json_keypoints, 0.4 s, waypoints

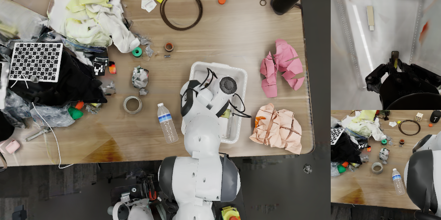R 577 -151 23, 2 9 -100, 24 97 9, 25. Camera 404 61 1352, 10 -1 -100, -9 -100 0
{"arm": {"points": [574.6, -161.8, 142.4, 571.2, -172.9, 20.9, 582.0, -129.7, 24.9]}}

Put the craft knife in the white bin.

{"arm": {"points": [582.0, -165.1, 142.2, 582.6, -164.1, 21.8, 587.5, -144.7, 23.6]}}
